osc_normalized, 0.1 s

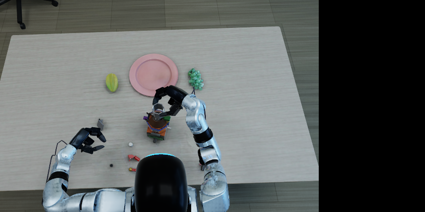R 323 3 247, -45 85 -28, 88 47 -2, 42, tips -52 58 120, -52 107 128, -62 41 42. L 227 230 139, -20 -86 -47, 98 -21 -2, 12, tips 5 78 130, 4 94 126, 45 43 58. Camera -10 0 1082, 38 0 -92, -4 -100 -1

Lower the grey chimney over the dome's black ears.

[0.000, -0.003, 0.006, -0.002, -0.005, -0.005, 1.00, 0.000, 0.000, 0.000, 0.000, 0.000, 0.000, 0.000, 0.000, 0.000, 0.000, 0.000, 0.000, 0.000, 0.000, 0.000, 0.64, 0.000, 0.000, 0.000, 0.000, 0.000, 0.000, 0.000, 0.000, 0.000]
